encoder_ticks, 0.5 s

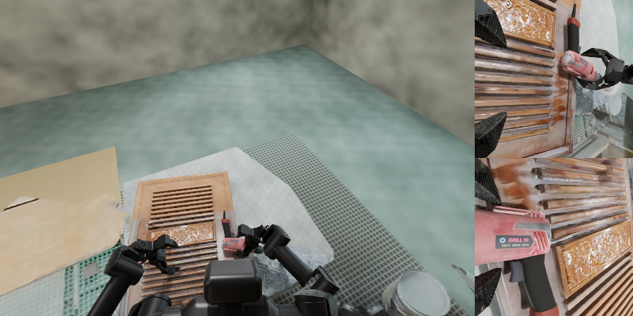R joints -27 -27 44 -94 5 34 56, 433 -9 115, 7 65 -76, 99 -10 1, 91. L joints 22 54 17 -132 6 36 -73, 322 245 252, 14 -61 -78, -98 -21 0, 95. Camera -106 -18 1414, 68 -1 -73, -2 -100 0
1743,1737,2547,974,2101,2438,2691,91,2304,2659,2239,541,2121,2453,1214,95

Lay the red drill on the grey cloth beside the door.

1747,1735,2554,982,2105,2444,2693,33,2304,2659,2239,541,2121,2453,1214,94
